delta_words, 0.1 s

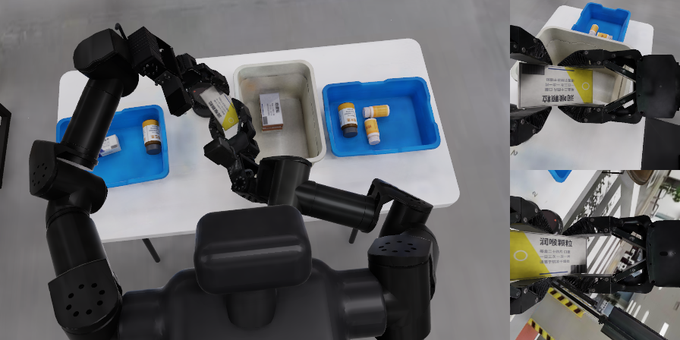R -92 1020 547, -28 21 94, 81 -47 35, 58. L -115 995 568, 50 87 5, -81 48 -34, 57. Camera 1296, -2 94 35, 100 2 0

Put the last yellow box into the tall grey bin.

R right 1 down 1 away 1 tipaway 0 close 41 L right 1 near 1 tipaway 0 open 16
